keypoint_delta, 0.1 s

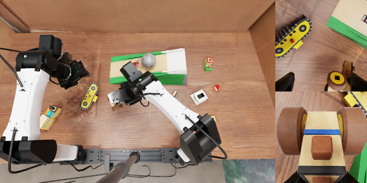R -67 712 213, -45 89 0, -43 -22 87, 31. L -242 616 274, 27 94 21, 82 -34 46, 64. Camera 850, 0 95 33, 100 0 0

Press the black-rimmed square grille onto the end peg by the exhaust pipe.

R478509499536510539563526485 L497508499505500498499502492
